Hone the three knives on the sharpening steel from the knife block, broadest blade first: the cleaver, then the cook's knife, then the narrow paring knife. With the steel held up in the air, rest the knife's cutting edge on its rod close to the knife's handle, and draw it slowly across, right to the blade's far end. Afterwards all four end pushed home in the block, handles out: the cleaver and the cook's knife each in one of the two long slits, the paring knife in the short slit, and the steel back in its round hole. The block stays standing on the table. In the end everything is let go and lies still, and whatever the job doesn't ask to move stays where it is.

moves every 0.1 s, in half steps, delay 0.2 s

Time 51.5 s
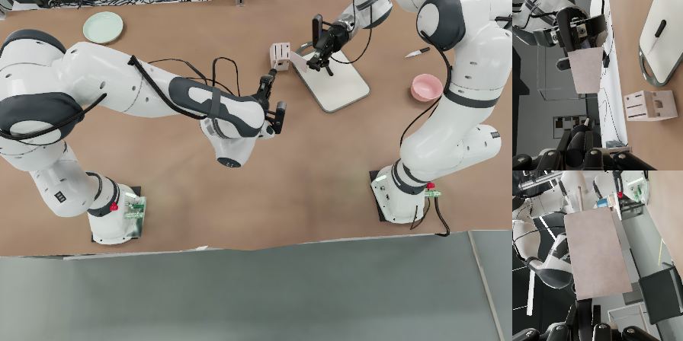C571 R545701420434492426518595474017e620628393 L513702409536515592495599485016e401613334

R470512592459534477490 L504502499
R468512593459534477490
R467512591462534478490
R467512589462534478490
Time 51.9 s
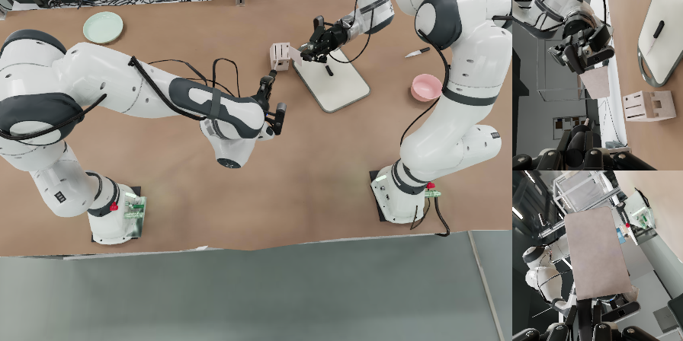C571 R540705433420490441523586455017e621630395 L513703408536516592495599485016e401613334

R465514585460536478490
R462516582460536478490
R459518573463534480490
R456516561465528481490
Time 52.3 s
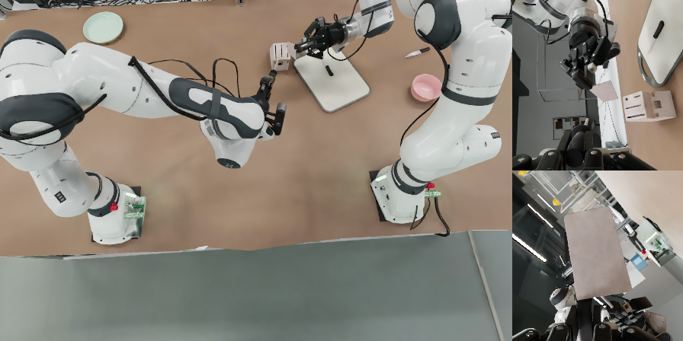C571 R535709445409492459522574436017e620631395 L514703408536516592495599485016e402613334

R459508545471522485490
R461502533477516489490
R467498525483512494490
R469496520487508494490
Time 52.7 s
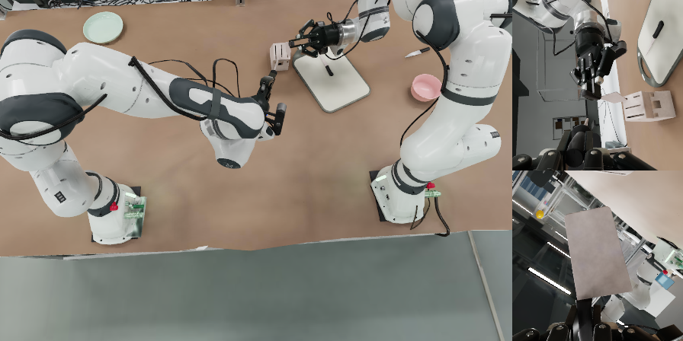C571 R530715453404496473519562424017e619631395 L514703408536516592494599485016e402613334

R473494519488506496490
R476492515490506497490
R476490515492504501490
R477492513494502502490
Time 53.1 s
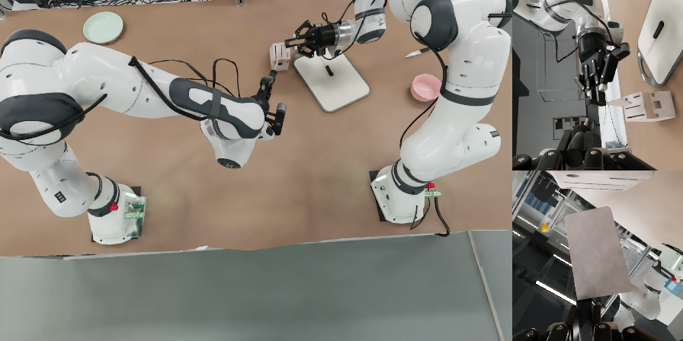C571 R527717455403499477518558421017e618631394 L514703408536516592495599485016e402613334

R475492513494502502490
R477494513494502502490
R481492513494500502490
R485490512495500504490
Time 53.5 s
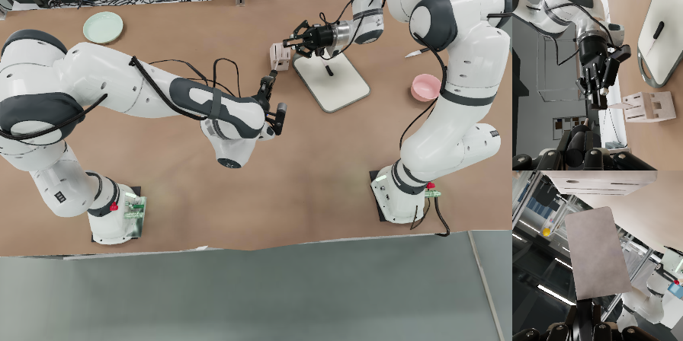C571 R526717456402499478518558420017e617631394 L514703408537516592495599485016e402613334

R487490511495500504490
R487490511495500504490
R487490511495500504490
R489490510495500504490
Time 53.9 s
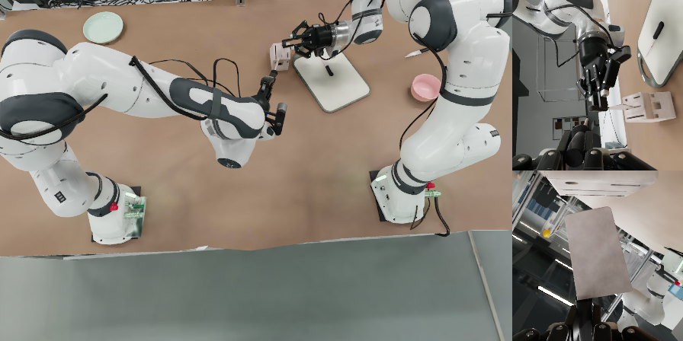C571 R525717456402499478518557420017e617631394 L514703408537516592495599485016e402613334

R493492511
R498496511
R502498510
R504500505
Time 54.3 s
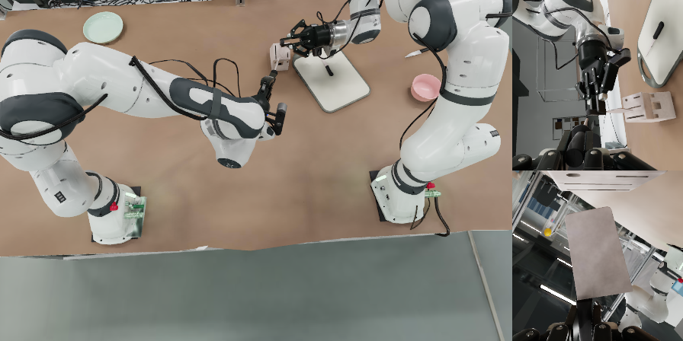C571 R523716456402498478517556419017e617631395 L514703408537516592495599485016e402613334

hold
hold
R500498496
R499498496
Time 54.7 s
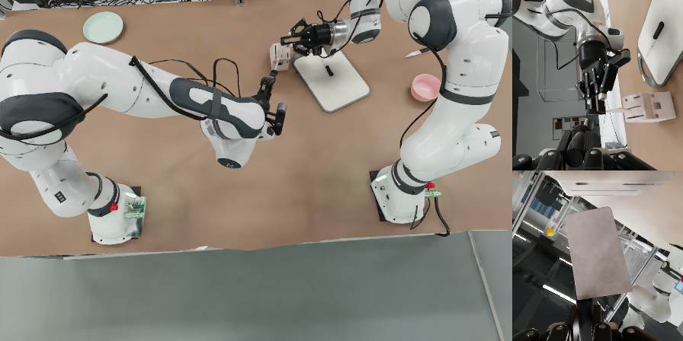C571 R524717458402497479516556418017e617632396 L514703408537516592495599485016e402613334

R500498496
R500498496
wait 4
R499500498
R496502500498498501490
R492506503496498501490
R487510505494498502490
R489510506494498502490
R488512507494498502490
R488512509494498502490
R490510508
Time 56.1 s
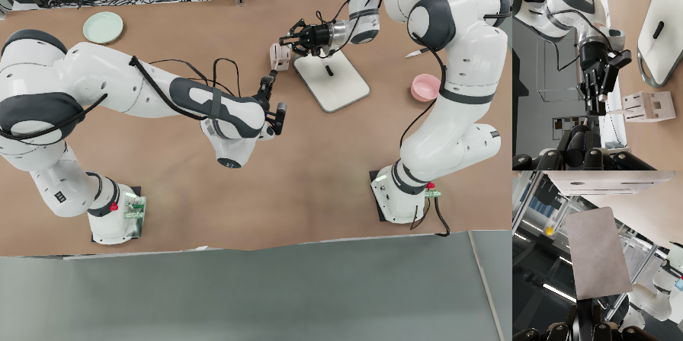C571 R522717457403496478517554418017e617633396 L514703408536516592495599485016e402613334

R492506507
R494504507
R496504506
R495502504
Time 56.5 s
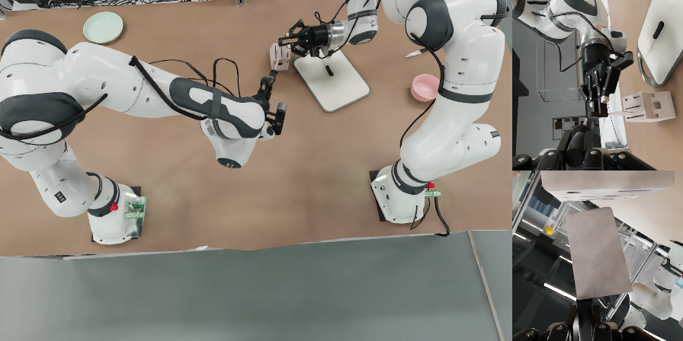C571 R522718458403496478517553417017e617634397 L514703408536516592495599485016e402613334

R495504504
R495504504
R496504501
hold
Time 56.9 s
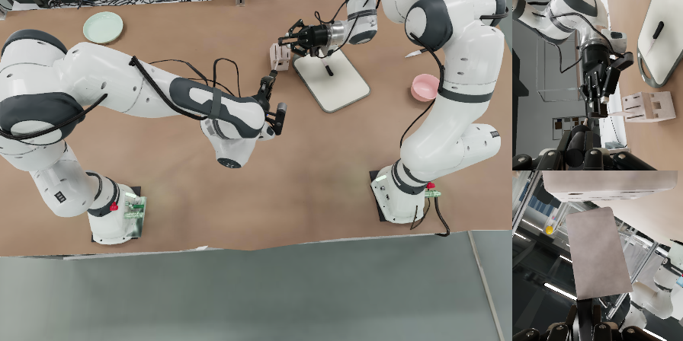C571 R522718458403495477517553417017e617635398 L514703408537516592495599485016e402613334

hold
hold
hold
hold
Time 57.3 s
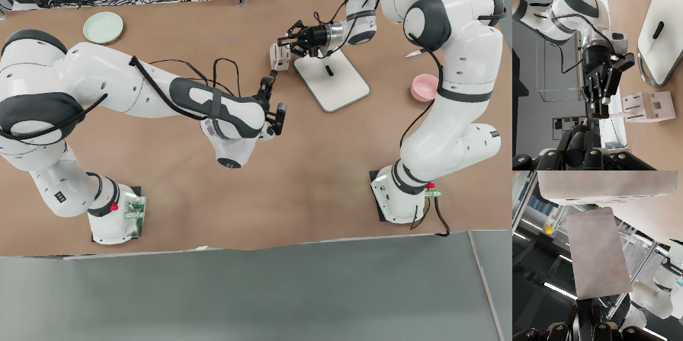C571 R521718459403495477517553417017e616636398 L514703408537516592495599485016e402613334

R501500502
R499500503
R500502504
R498504505
R496506506
R496508506501500502490
R493508505
R493508505
R493506505
R492506503
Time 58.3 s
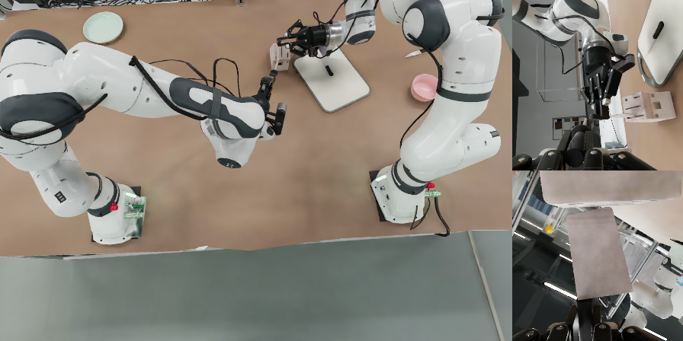C571 R520719459403495477517553417017e616636399 L514703408537516592495599485016e402613334

R494506502
R494506502498502501490
R497508503
R499508503
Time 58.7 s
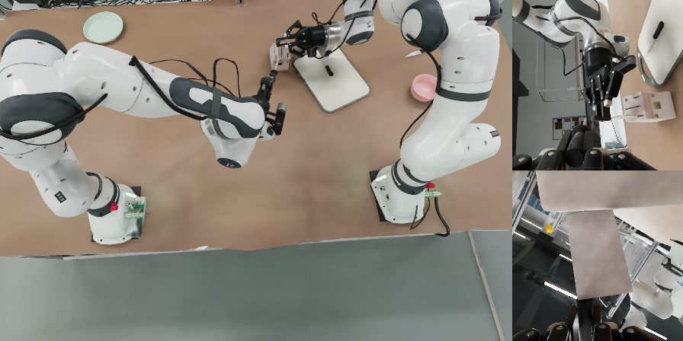C571 R520720459403495477517553417017e616637399 L514703408537516592495599485016e402613334

R499506503
R499506503
R499506503
R499506503
R499506503
R498506501
R498506501
R500506500
hold
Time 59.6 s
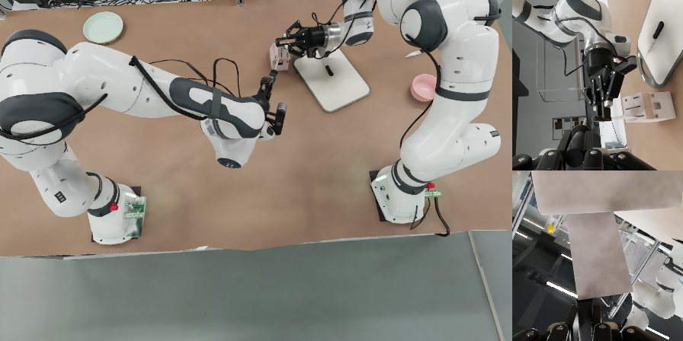C571 R520720459403494477516552416017e616638400 L514703408537516592495599485015e402613334

hold
R499496503
R498496501
hold
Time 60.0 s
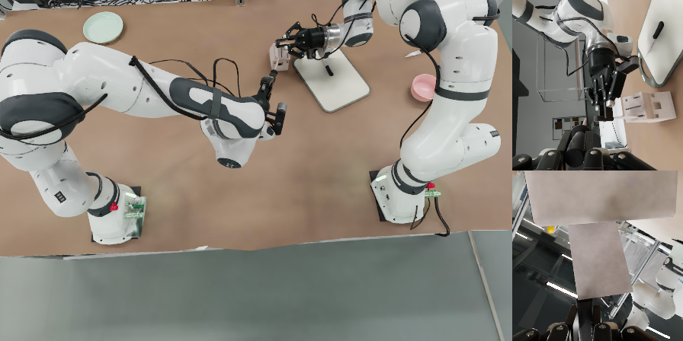C571 R520721459403494478516552416017e616638400 L514703408537516592494599485015e402613334

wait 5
R503500501497500499490
R504504505
R502510510496500500490
R502518516494500500490
R502526523494500500490
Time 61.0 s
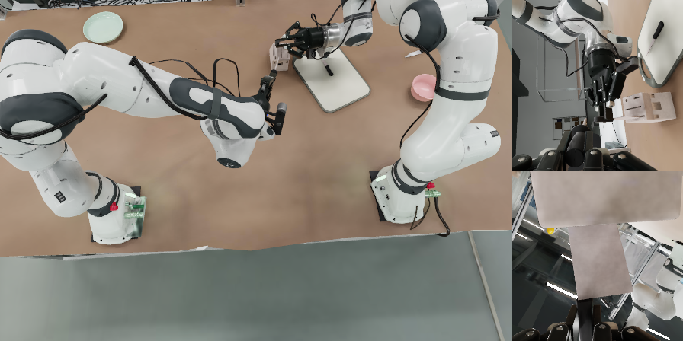C571 R519721460403494478516552416017e615638400 L514703408537516592494599485015e402613334

R501536527494500500490
R501544532494500500490
R501546532494498500490
R503538526
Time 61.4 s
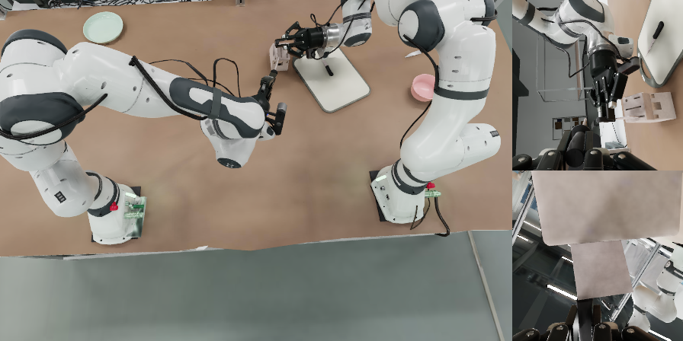C571 R519724462402495478516551415017e615641402 L514703408537516592494599485015e402613334

R503534525
R504530522
R505528519
R506524517
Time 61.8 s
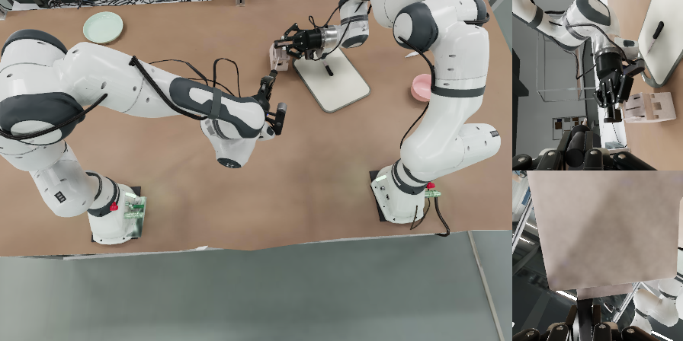C571 R518728465402495479515550415017e615645404 L514703408537516592494599485015e402613334

R507524514
R507526514
R506524511
R507522508
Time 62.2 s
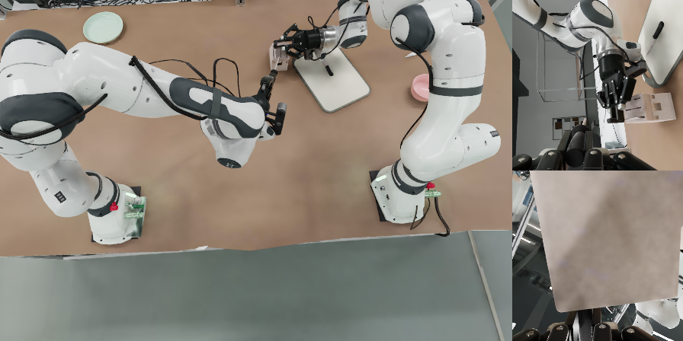C571 R518730467402494479515550415017e614647405 L514703408537516592495599485015e402613334

R507520508
R508516505
R508512504
R509512501
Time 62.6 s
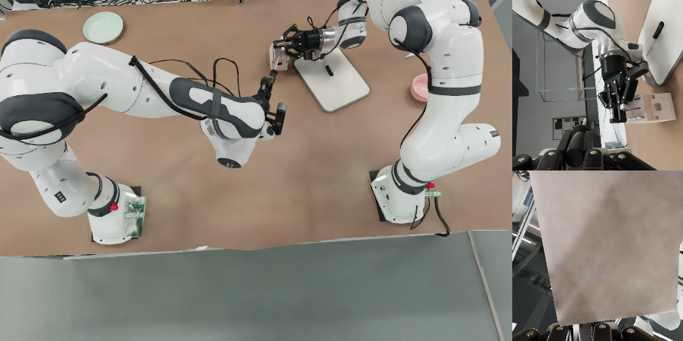C571 R518732468402494479515550415017e614649406 L514703408537516592495599485015e402613334

R509510501
R508510499
R508510499
R506506498
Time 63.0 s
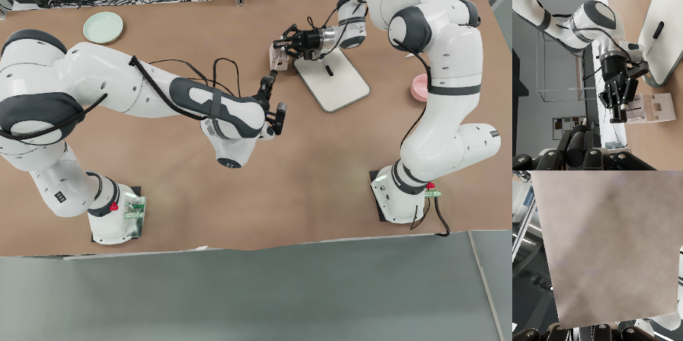C571 R518732468402495479515550415017e614650407 L514703408537516592495599485015e402613334

R505502496
R503498497
R501498497
hold
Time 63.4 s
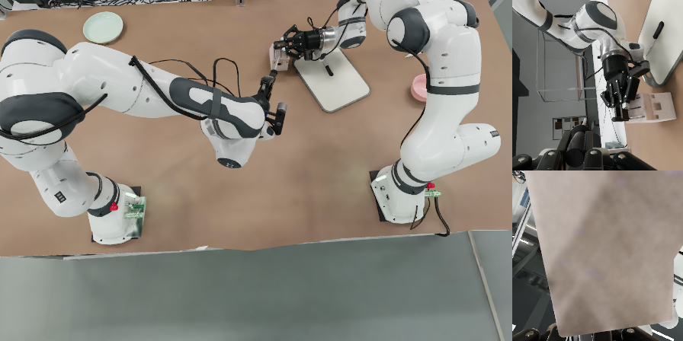C571 R519734468403494478517549414017e614651407 L514703408537516592495599485015e402613334

hold
hold
R499498498500502500528
R499498498500502500528
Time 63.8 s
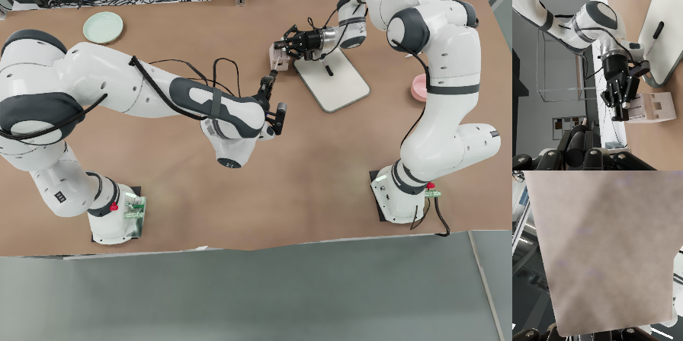C571 R519733468403494477517549414017e614652407 L514703408537516592495599485015e402613334

R499498498500502500527
R499498498500502500518
R499498498500502500510
hold
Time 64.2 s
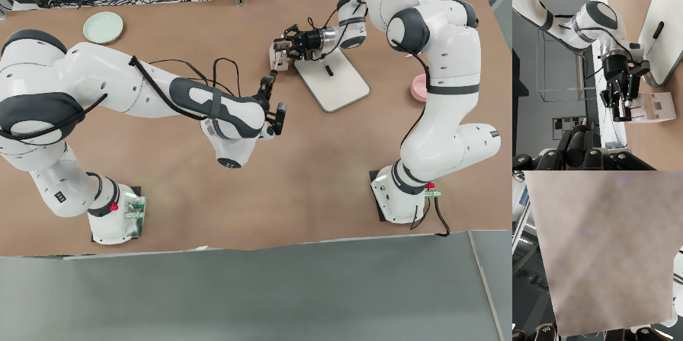C571 R519733468403494477517549414044e614652407 L514703408537516592495599485015e402613334

hold
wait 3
R500496500
R499496503
R511492502
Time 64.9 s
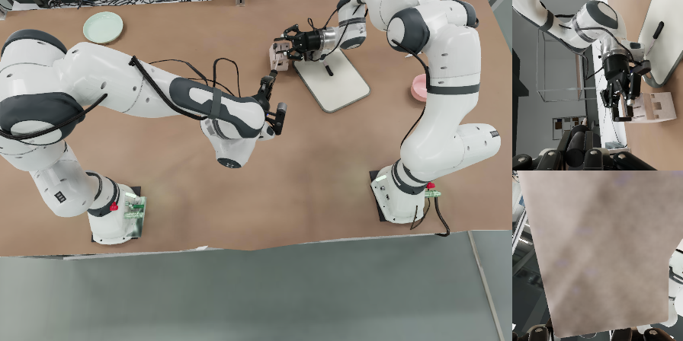C571 R519734468403494478517548414045e615651407 L514703408537516592495599485015e402613334

R524490502503500501500
R552486502511496500500
R575484500517492500500
R596486499529484498500
